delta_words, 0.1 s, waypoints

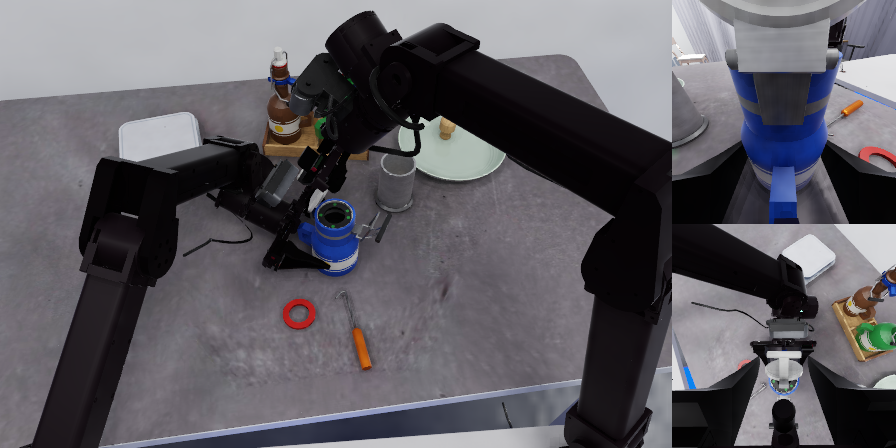R -29 505 484, -53 82 21, 39 1 92, 59. L -9 683 474, 88 30 -36, -38 0 -92, 74. Camera 717, 0 80 60, 100 0 0

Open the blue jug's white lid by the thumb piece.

R left 6 down 6 away 3 ccw 1 open 1 L right 0 tipaway 0 close 42
